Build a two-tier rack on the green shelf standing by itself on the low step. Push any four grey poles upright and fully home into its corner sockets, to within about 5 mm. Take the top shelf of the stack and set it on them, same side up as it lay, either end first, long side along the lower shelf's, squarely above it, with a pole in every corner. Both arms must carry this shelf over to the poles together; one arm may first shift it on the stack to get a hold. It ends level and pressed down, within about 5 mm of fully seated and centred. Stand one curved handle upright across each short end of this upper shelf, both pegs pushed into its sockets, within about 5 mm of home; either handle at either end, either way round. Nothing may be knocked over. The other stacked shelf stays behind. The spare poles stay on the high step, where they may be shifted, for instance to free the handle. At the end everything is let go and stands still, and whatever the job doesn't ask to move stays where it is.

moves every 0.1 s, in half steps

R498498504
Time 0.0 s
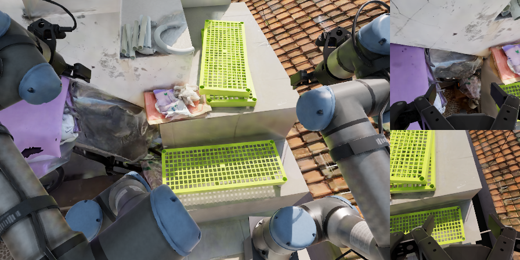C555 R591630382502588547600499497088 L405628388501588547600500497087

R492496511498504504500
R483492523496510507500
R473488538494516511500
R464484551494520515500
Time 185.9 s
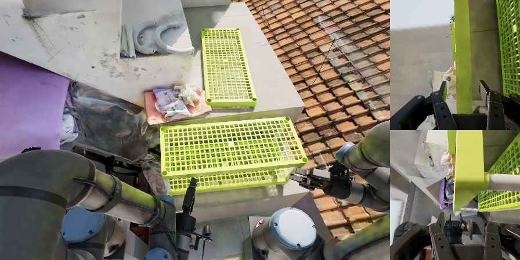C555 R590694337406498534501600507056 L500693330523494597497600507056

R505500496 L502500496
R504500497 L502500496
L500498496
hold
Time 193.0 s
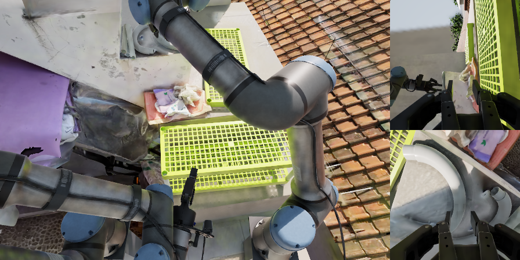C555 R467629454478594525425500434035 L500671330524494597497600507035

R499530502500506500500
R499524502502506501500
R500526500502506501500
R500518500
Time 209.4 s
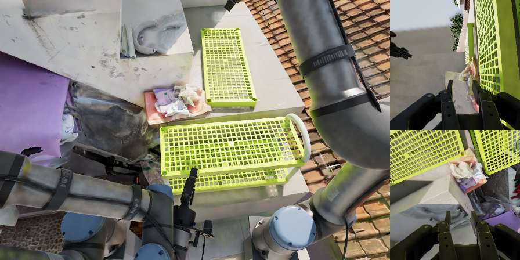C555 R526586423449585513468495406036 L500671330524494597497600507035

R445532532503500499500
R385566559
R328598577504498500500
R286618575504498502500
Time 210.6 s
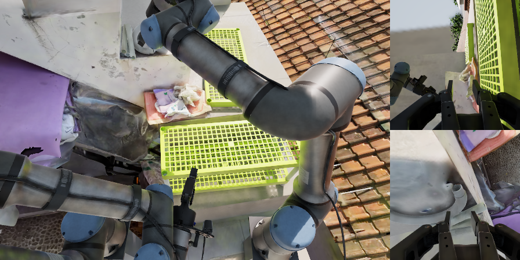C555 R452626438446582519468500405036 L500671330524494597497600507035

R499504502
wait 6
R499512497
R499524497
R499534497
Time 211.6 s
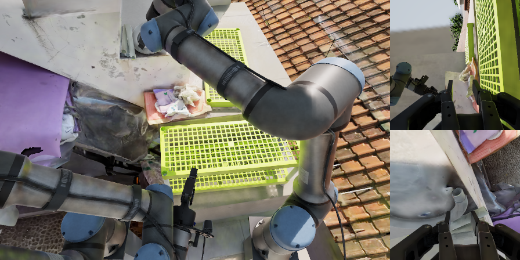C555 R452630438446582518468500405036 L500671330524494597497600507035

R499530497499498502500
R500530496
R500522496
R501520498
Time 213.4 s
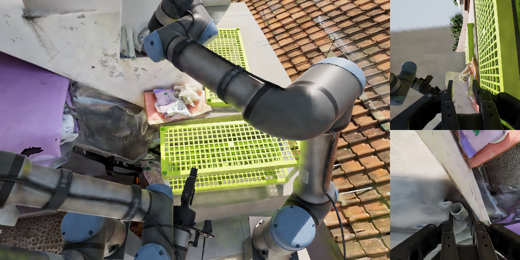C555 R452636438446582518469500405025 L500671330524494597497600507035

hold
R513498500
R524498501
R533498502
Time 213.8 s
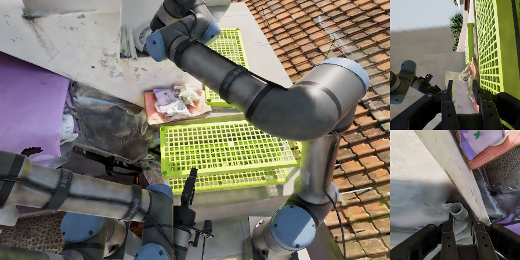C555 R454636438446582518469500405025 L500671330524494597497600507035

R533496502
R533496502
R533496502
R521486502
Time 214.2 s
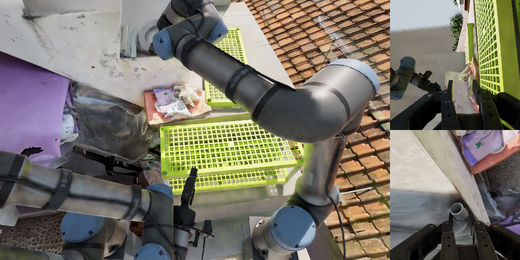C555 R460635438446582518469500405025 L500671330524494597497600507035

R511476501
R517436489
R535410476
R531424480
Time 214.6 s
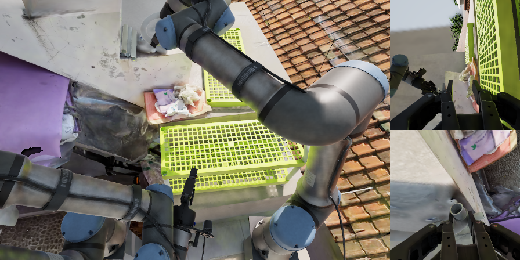C555 R464624435446582518469500405025 L500671330524494597497600507035

R515468492
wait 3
L501498503
L506490510
L516476522501500503500
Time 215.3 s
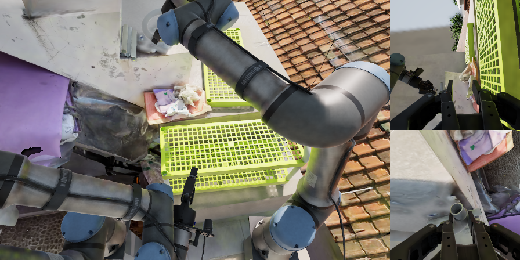C555 R465622435445582518469500405025 L501670330524494597496600507035

L525460534502500505500
L531448544501500507500
L532438555500500509500
L530428563500500509500
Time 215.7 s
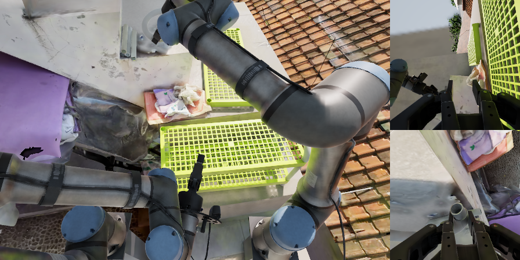C555 R465622435445582518469500405025 L506660339525495597491599507035

L525420572499502511500
L520414578496502512500
L509408582493500512500
L497406582493500512500
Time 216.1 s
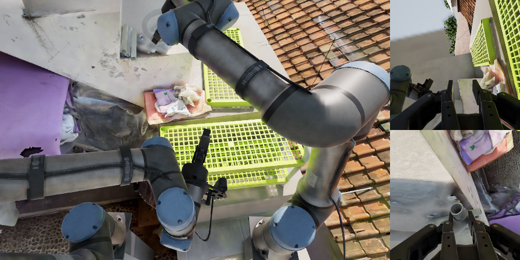C555 R465622435445582518469500405025 L509645353526500597484599504035

L483404579492500511500
L473406574490500511500
L462408564486500509500
L451412554485500508500
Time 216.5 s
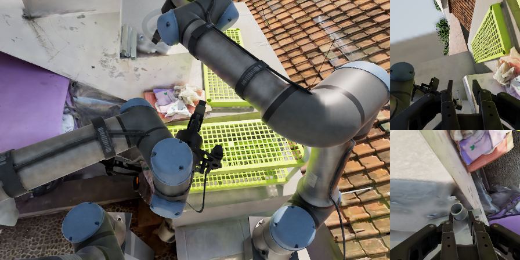C555 R465622435445582518469500405025 L504629365526509596477597498035

L444416543486500506500
L439422529486500506500
L438428515485500503500
L439436504483500502500
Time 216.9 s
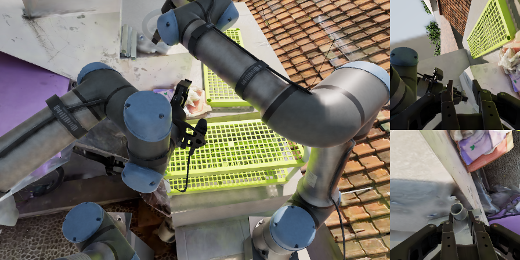C555 R465622435445582518469500405025 L494615370525519595473596488035

L446444496486498501500
L453454491488498501500
L461464488491498500500
L470474489492500498500
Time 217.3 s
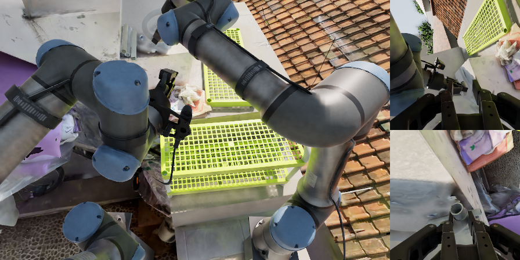C555 R465622435445582518469500405025 L485607369524526593473594481035

L481484492
L492492498
L497496501
hold
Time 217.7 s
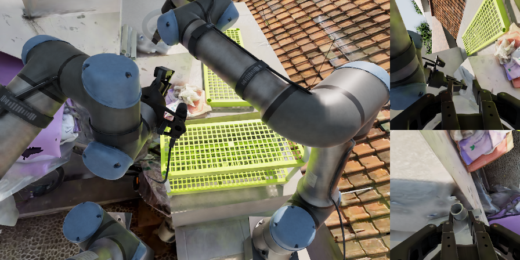C555 R465622435445582518469500405025 L484606368525527593473594479035

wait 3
R508490481501496498490
R533470434503484495490
R569444365506466489490
R605424304509450487490
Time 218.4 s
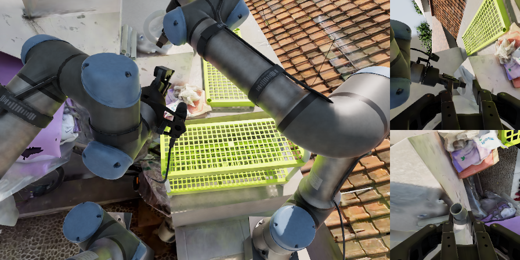C555 R471619425447584514477502403025 L484605368525527593473594479035

R630428270510442485490
R645444260510440485490
R643464275509444487490
R622480316509452491490
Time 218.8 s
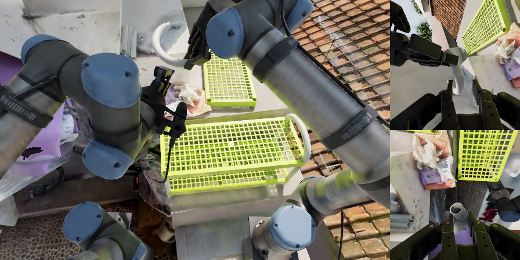C555 R498608380453588499518509402025 L484605368525527593473594479035

R582490378505468496490
R539496444503484499490
R510498485
R501498498
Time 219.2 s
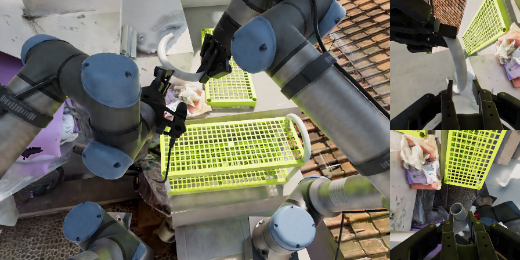C555 R505608369455589496528510405025 L484605368525527593473594479035

R501496498
R502496496
R502496496
R501496498
hold
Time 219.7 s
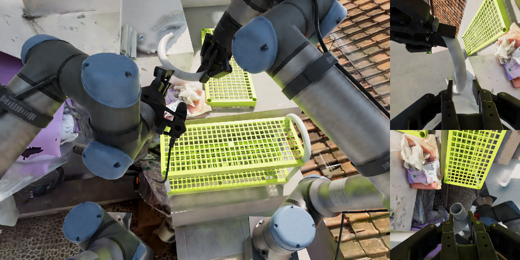C555 R505608369454589496528510405025 L484605368525527593473594479035

hold
L503504508498498499507
L504506518498498499507
L508508524498498499507
L506506523
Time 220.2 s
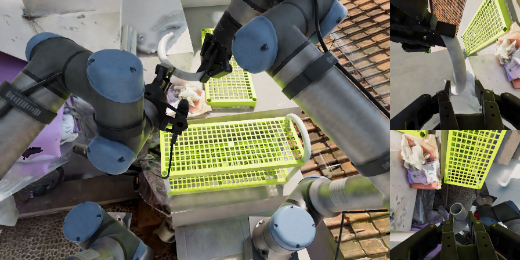C555 R505608369454589496528510405025 L484606371524528593474594478042

L507506522498500499500
L504504518
L505504516
L504504514498498499500
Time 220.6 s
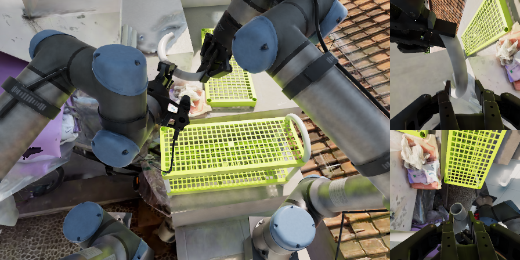C555 R505608369454589496528510405025 L485607374524529593474594477042

L503502511
L503502511
L502504510
L503504511
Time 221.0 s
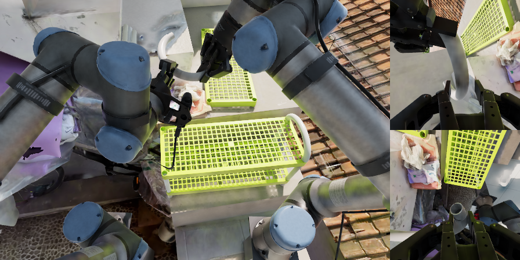C555 R505608369454589496528510405025 L486607376523529593475594477042

L503504511
L504504509
L503504508
L502504505
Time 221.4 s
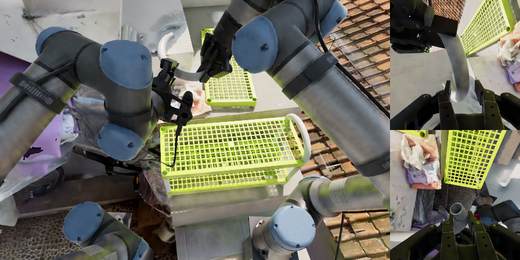C555 R505608369454589496528510405025 L486608377523529593475594477042

L501502507
L503504508
L503504508
L503502506
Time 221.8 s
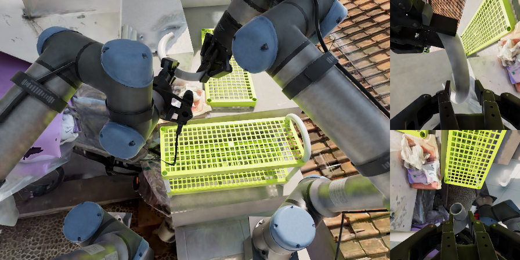C555 R505608369454589496528510405025 L486608378523529593475594477042

L502502505
L502502505
L502502505
L502502505
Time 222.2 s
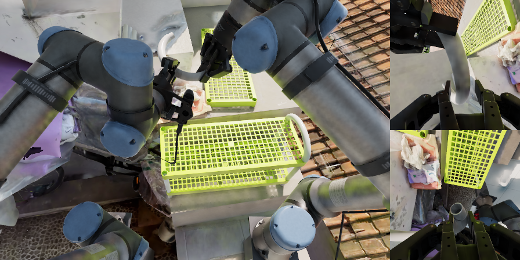C555 R505608369454589496528510405025 L486609379523529593475594477042

L502502505
L502502505
L502502505
L502502505500500500460
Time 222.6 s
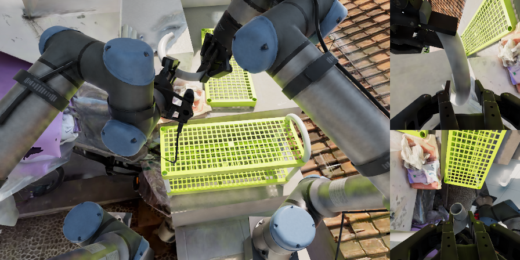C555 R505608369454589496528510405025 L487609380523529593475594477042

L501502503500500500460
L502500501500500500460
L500500500500500500475
L500500500500500500476
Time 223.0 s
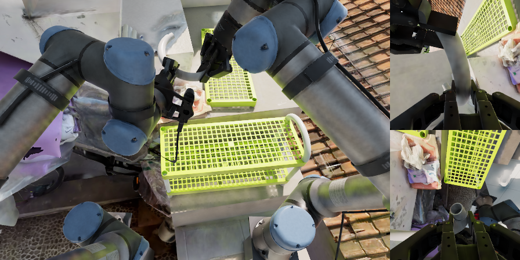C555 R505607369454589496528510405025 L487609380523529593475594477024

L500500500500500500476
L500500500500500500476
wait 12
R500500500500500500516
R500500500500500500516
R500500500500500500516
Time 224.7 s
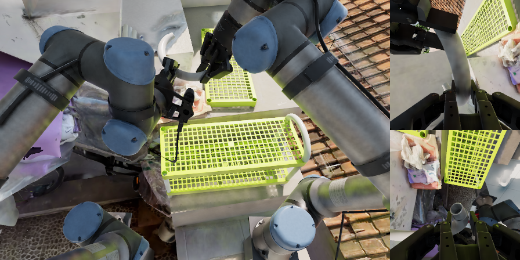C555 R505607369454589496528510405031 L487609380523529593475594477024

R500500500500500500509
hold
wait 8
R518466500
R538430502
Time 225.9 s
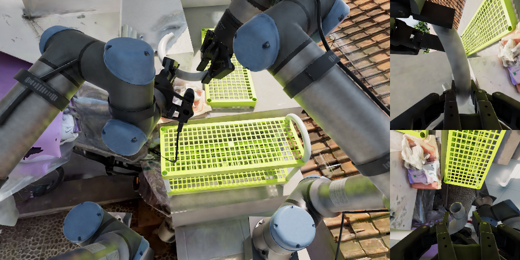C555 R507604369454589496528510405041 L487609380523529593475594477024

R543392504
R536386505
R519424503
R509470500
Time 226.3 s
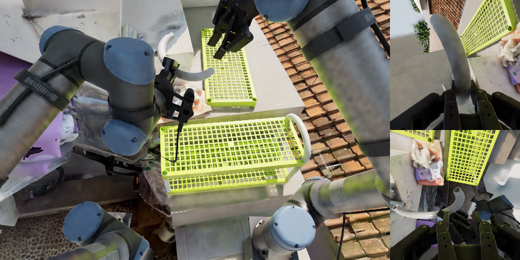C555 R513587369454589496528510405041 L487609380523529593475594477024

hold
hold
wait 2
L503532490493502510490
L507608461474506536490
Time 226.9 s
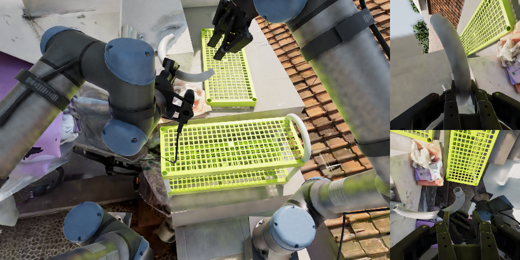C555 R513588369454589496528510405041 L487612379523533592471592474024

L502690420454510571490
L485720386447516596490
L468684381454522600490
L468614411470520575490
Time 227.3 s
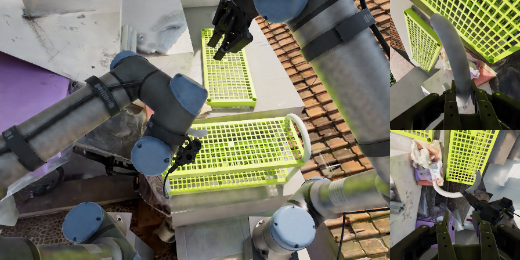C555 R513588369454589496528510405041 L484646361503565576427553458024

L482548457488512536490
L494512490497502510490
hold
hold
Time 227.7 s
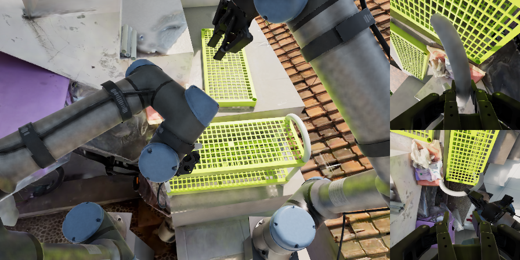C555 R513588369454589496528510405041 L482650357499568573420544458024

hold
hold
L492516498494504515490
L471556491480512555490
L446592483462526602490
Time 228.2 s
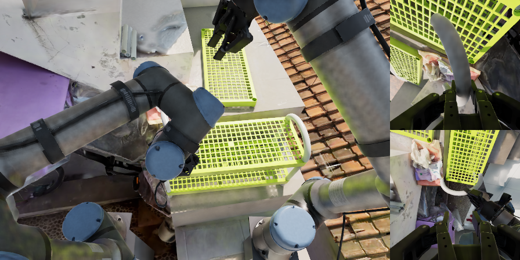C555 R513588369454589496528510405041 L481653357493570571415533458024

L433598481449536631490
L441572487448540629490
L464540495461530592490
L485516499481516544490
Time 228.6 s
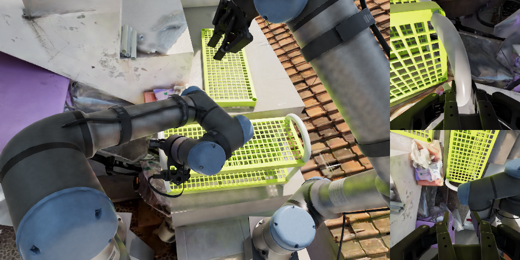C555 R513588369454589496528510405041 L470668355451567555414452482024

L496504498494504511490
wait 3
L500500500
L499502502
L498504504499500502490
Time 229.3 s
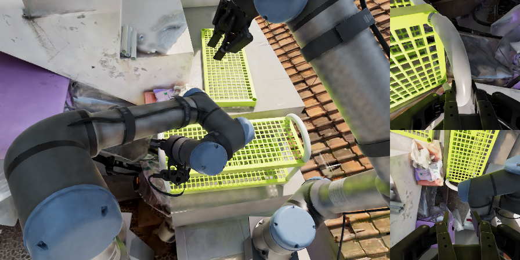C555 R513588369454589496528510405041 L470668355449567555415449484024

L500506504
L500506504
L500506504499500502490
L500506504
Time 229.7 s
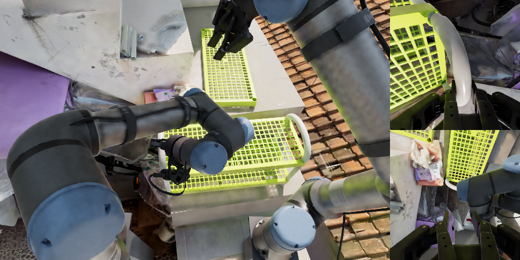C555 R513588369454589496528510405041 L470669355449567554416449484024

L500506504
L500504504499500502490
L497506505
L498506504
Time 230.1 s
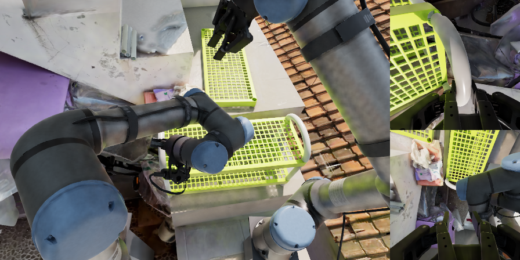C555 R513588369454589496528510405041 L470670356448567554416448484024

L498504504
L499504502
L499506502
L500508500
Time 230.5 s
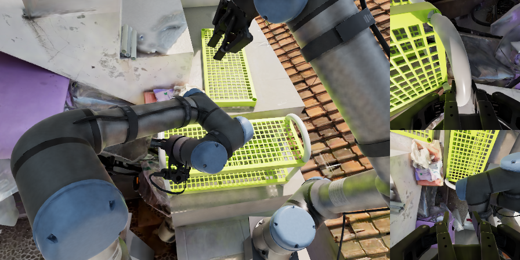C555 R513588369454589496528510405041 L470670356448567554416448484024

L500508500
L500506500
L499504502
L499504502
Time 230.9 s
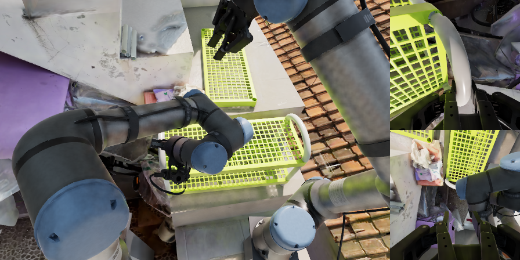C555 R513588369454589496528510405041 L470671356448567554416448484024

L499506502
L500508500
L500508500
L500506500
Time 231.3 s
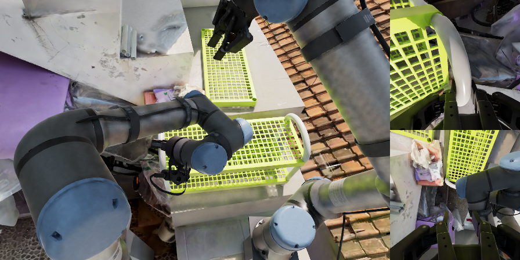C555 R513588369454589496528510405041 L470672356448567554416448484024

L500506500
L500506500
L500506500
L500504500
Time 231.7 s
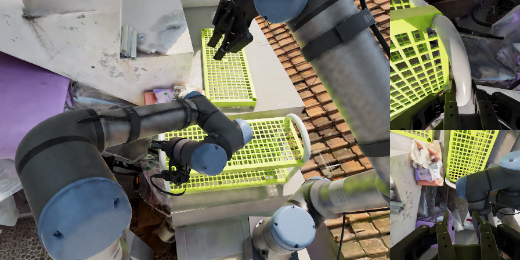C555 R513588369454589496528510405041 L470673356448567554416448484024

L500504500
L500506500
L500506500
L500508500
